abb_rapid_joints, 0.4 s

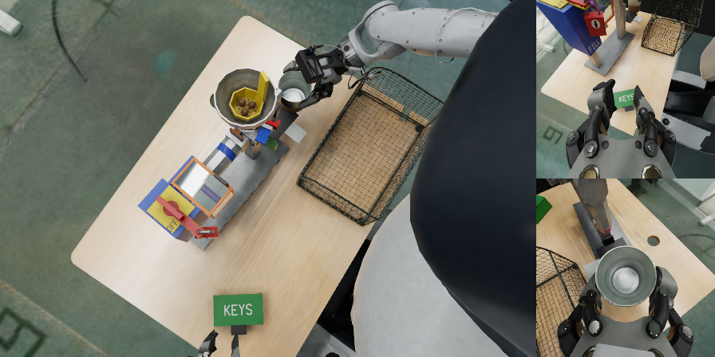R joints -81 -39 62 -74 -68 -40 -10, 389 -275 142, 48 69 -54, 82 -57 -1, 83. L joints 57 -4 0 -105 61 -13 37, 218 254 241, 35 -81 -47, -92 -39 0, 29. Camera 220 101 1107, 11 -17 -98, -84 -54 0
T_ROB_R: MoveAbsJ [-81.2,-38.9,62.0,-74.0,-68.2,-40.3,-9.9], vmax, fine, tool0;
T_ROB_R: g_MoveTo 82.7;
T_ROB_L: MoveAbsJ [57.0,-4.2,0.1,-104.6,60.5,-12.9,36.7], vmax, fine, tool0;
T_ROB_L: g_MoveTo 28.5;

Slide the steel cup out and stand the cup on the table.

T_ROB_R: MoveAbsJ [-81.1,-37.7,62.1,-72.2,-69.0,-41.5,-12.3], vmax, fine, tool0;
T_ROB_R: g_MoveTo 41.6;
T_ROB_L: g_MoveTo 29.8;
